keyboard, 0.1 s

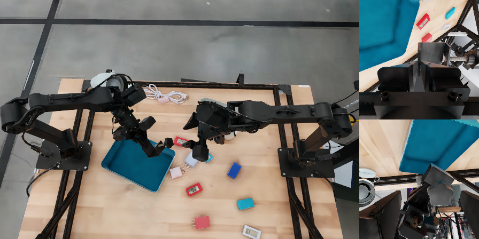R 19 775 300, -68 73 4, -11 -5 -99, 59. L -125 853 298, 52 59 -62, 75 -66 0, 4. Camera 1039, 0 91 42, 100 0 0

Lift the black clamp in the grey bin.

R> d13 f12 w12 k5 e6 l3 L> a8 f4 s7 i1 q4 j6 x4
